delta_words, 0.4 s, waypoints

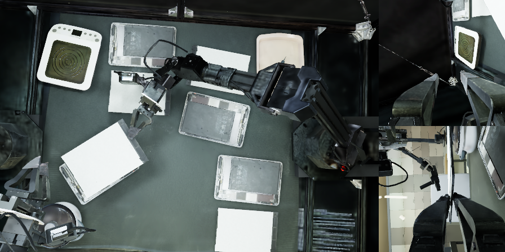R -112 722 25, -58 5 -82, 3 100 5, 3. L -279 583 -41, 20 42 89, -9 91 -41, 28. Camera 840, 6 100 7, 100 -6 0

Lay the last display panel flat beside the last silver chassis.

R left 26 down 15 near 18 tipright 1 close 3 L left 1 away 1 tipaway 0 open 1
